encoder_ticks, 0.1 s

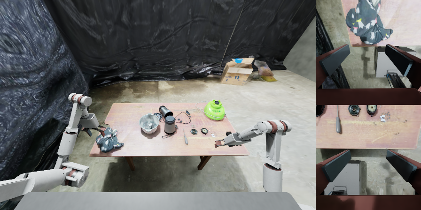R joints 114 -71 -82 -117 22 126 1, 448 -402 181, 26 1 -96, 2 -100 0, 78. L joints -113 -85 103 -113 -12 135 -18, 518 409 191, -1 2 -100, -2 -100 -2, 78. Torso joints 558. Base. Head 0 41. Camera 111 -1 823, 75 0 -66, 0 -100 0
3341,1239,1116,718,2302,3483,2061,78,763,1080,3225,763,1907,3581,1842,78,558,0,0,2048,2048,2515

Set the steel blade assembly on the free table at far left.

3340,1239,1116,718,2302,3484,2061,78,763,1080,3225,763,1907,3581,1842,78,558,10,3,2048,2048,2515
